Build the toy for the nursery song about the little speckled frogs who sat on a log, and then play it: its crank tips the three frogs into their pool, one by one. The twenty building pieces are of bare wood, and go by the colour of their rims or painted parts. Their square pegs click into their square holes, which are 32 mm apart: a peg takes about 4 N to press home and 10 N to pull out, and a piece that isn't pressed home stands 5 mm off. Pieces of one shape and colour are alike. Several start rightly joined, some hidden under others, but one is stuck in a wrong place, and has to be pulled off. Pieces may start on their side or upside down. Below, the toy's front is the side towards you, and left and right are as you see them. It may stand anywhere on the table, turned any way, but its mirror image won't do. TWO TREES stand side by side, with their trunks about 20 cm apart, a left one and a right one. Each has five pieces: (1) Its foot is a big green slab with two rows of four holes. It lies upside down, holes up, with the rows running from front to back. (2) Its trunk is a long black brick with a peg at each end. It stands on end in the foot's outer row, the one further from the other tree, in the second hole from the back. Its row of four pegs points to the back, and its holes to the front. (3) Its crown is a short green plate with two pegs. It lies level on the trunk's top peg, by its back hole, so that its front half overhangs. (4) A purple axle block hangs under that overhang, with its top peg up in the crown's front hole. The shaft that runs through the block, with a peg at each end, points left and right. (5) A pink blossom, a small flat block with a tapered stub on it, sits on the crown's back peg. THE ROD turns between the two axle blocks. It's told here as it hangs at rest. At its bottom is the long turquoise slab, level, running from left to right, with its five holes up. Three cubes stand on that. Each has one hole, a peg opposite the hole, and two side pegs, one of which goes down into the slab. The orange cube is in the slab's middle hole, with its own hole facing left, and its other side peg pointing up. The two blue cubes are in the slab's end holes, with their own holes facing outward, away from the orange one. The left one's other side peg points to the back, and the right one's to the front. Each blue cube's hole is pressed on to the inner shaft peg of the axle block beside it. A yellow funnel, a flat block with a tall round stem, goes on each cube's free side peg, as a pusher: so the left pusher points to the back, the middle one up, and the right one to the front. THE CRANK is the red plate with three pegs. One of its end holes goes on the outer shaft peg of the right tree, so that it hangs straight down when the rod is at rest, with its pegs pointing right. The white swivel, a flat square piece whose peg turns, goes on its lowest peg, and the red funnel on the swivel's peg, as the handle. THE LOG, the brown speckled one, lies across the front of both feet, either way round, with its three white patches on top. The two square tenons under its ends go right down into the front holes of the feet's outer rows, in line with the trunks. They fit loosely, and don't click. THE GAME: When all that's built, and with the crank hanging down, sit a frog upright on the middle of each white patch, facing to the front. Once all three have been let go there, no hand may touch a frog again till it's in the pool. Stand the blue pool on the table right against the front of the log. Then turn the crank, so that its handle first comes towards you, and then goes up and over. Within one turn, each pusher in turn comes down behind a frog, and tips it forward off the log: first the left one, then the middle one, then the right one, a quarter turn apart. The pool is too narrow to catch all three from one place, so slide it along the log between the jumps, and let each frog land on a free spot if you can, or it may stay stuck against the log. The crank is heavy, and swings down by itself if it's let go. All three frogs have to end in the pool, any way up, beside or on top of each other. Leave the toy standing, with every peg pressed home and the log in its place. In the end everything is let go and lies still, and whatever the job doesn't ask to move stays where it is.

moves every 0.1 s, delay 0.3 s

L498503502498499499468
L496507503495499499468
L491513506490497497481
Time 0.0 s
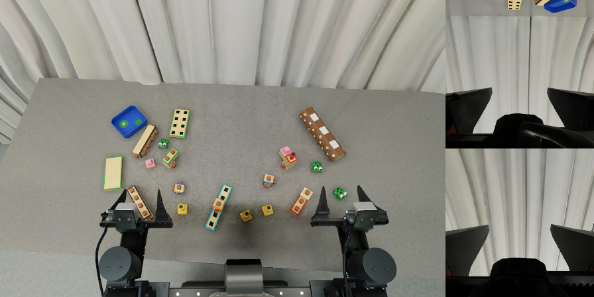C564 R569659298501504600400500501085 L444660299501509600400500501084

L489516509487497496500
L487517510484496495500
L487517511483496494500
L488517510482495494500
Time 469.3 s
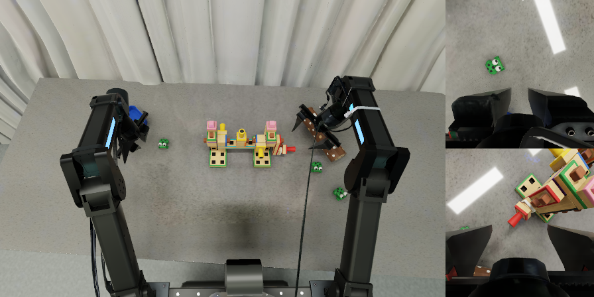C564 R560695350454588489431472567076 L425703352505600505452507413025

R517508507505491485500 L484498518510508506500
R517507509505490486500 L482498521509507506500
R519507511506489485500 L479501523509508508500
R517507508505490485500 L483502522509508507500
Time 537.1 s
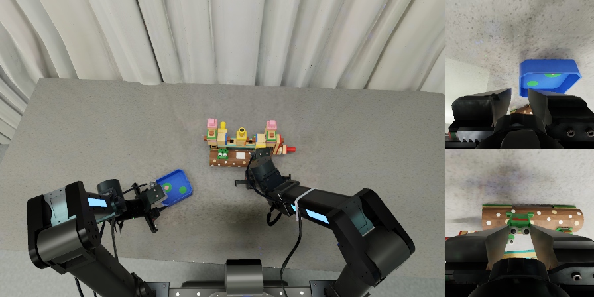C564 R521707326489582556401492491028 L446717304556577531452500588025

R486497517503507496490
R495498513502504498490
R500500512504502499490
R500501514508501499490
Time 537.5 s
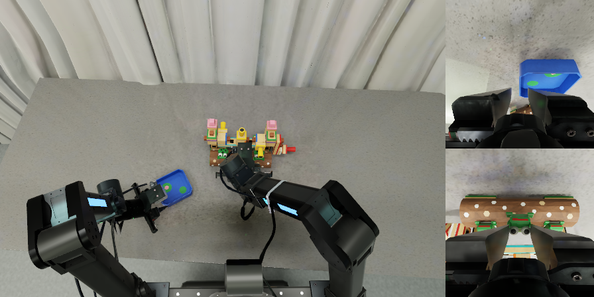C564 R511707332502580560400500503028 L446717304556577531452500588025

R499500516509500499490
R499499516509499500490
R499498515507499500490
R498499513505499500490
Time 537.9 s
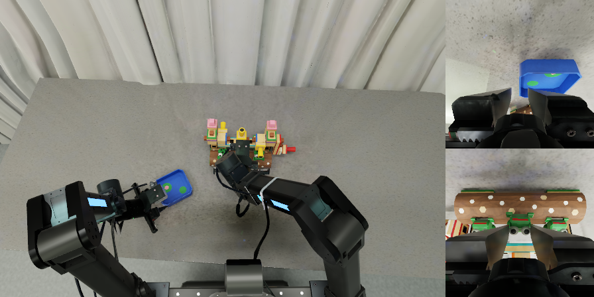C564 R511708336505576564400502506028 L446717304556577531452500588025

R498499509503499500490
R497498509
R497498510
R497499508
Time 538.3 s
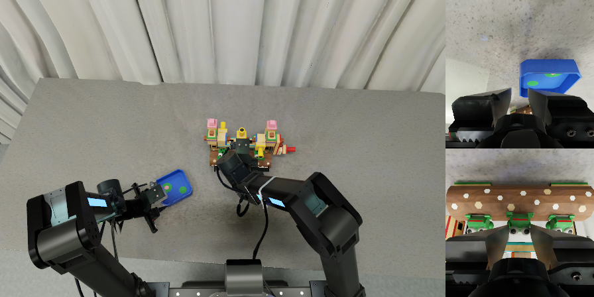C564 R511709340506572569400502506028 L446717304556577531452500588025

R498500506
R497501506
R497502505
R497503503
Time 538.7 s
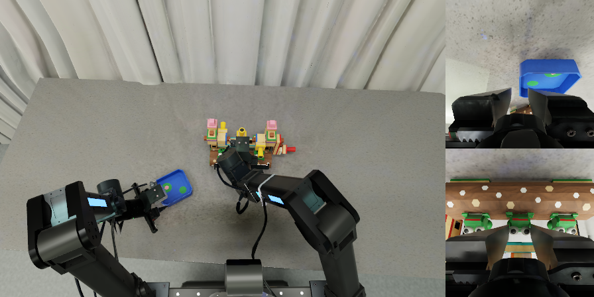C564 R511710342506572570400502506028 L446717304556577531452500588025

R497503502
R497503501
R498503500
R498503499
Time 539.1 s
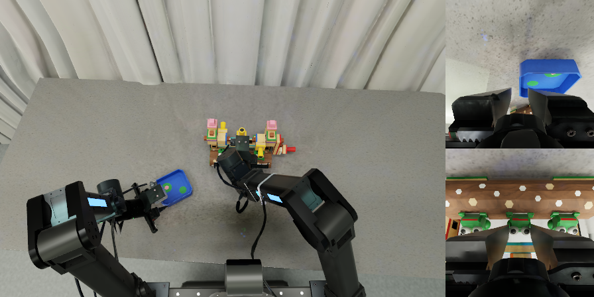C564 R511710344506570571400502507028 L446717304556577531452500588025

R498503499
R498503499
R498502499
R498503499
R498503499
R498502499
R498502499
R498503499
R498503499
R498502499
R498503499
R498502499
R498502499
R498503499
R498503499
R498502499
R498503499
R498503499
R498502499
R498502499
R498503499
R498503499499499500514
R498502499499499500509
R498502499499499500507
R497500500
R497499500
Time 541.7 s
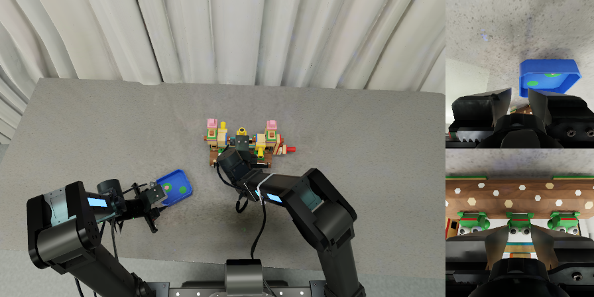C564 R511710344506570571400502507033 L446717304556577531452500588025

R497499500
R497499500
R497499500
R497497499 L502504501
R497496498 L504507503
R497493496 L508511504
R497491494 L509513505
R497490493 L510514506
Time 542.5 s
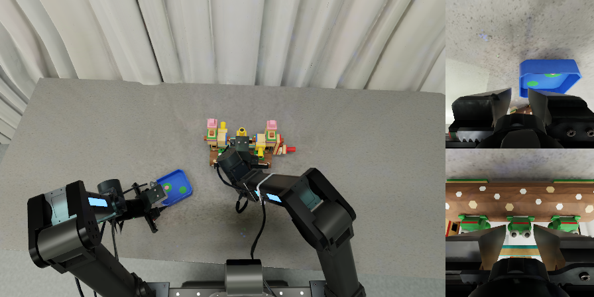C564 R511711343506571570400502506037 L447718304556577531452499588025

R498491493 L509515507
R499490492500500501505 L507513506
R499489491501501501505 L505511505
R500488490500501502500 L502506503
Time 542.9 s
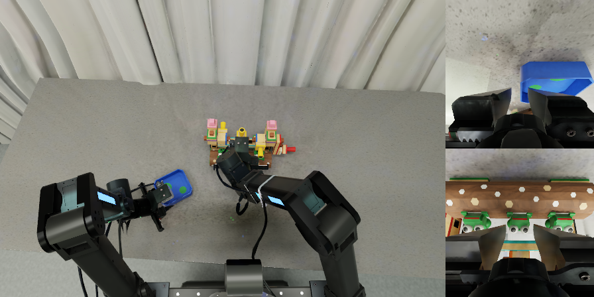C564 R510709341505571570400502505037 L451723306557576531453500588025

R503487489500501503500 L500503502
R511486485498503508500 L499502500500500501475
R516487482497504512500 L499502500500500501475
R522491482495506516500 L499502500500500501487
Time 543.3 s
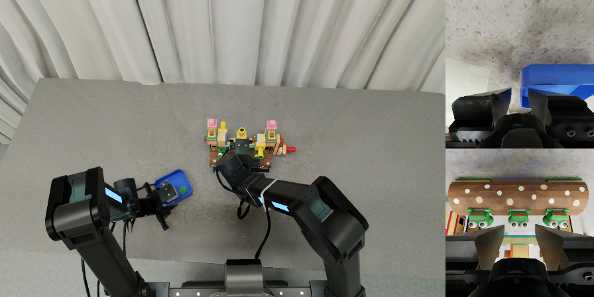C564 R511705338504572570400501506041 L453726307557576531452500588025

R525494484495507518500 L499502499
R526498487495508520500 L499502499
R524499490495508520500 L499502500
R523500494496509520500 L499502500
